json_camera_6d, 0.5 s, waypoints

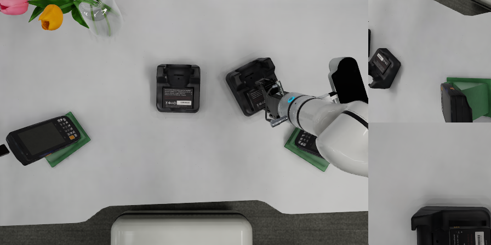R 174 -55 814, -17 -20 97, 42 87 25, 46. L -349 68 685, 48 -27 83, -65 53 55, 54. Camera 878, 0 -10 -99
{"right": {"position": [0.174, -0.055, 0.814], "rotation": [0.890, -0.452, 0.060, 0.424, 0.869, 0.255], "gripper": 0.046}, "left": {"position": [-0.349, 0.068, 0.685], "rotation": [0.588, 0.804, -0.084, -0.648, 0.531, 0.546], "gripper": 0.054}}

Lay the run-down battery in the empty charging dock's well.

{"right": {"position": [0.174, -0.054, 0.825], "rotation": [0.892, -0.449, 0.058, 0.419, 0.868, 0.266], "gripper": 0.000}, "left": {"position": [-0.349, 0.068, 0.685], "rotation": [0.588, 0.804, -0.084, -0.649, 0.531, 0.545], "gripper": 0.054}}
